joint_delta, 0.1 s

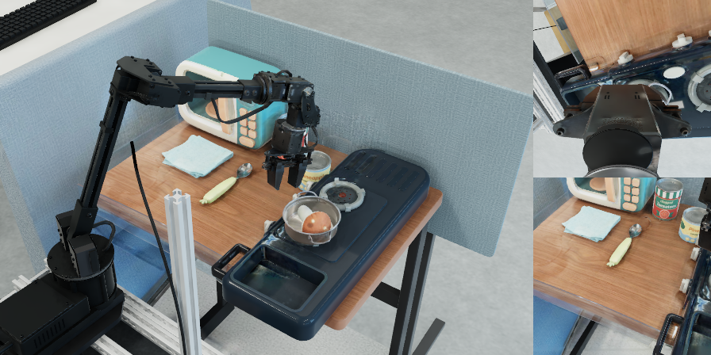R joints -23 23 -9 -5 89 -95, 320 -148 128, -29 -3 -96, 91 -31 -27, 37. Camera -431 -683 841, 63 48 -61, 61 -79 1

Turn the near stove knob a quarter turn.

R562544461448573465504
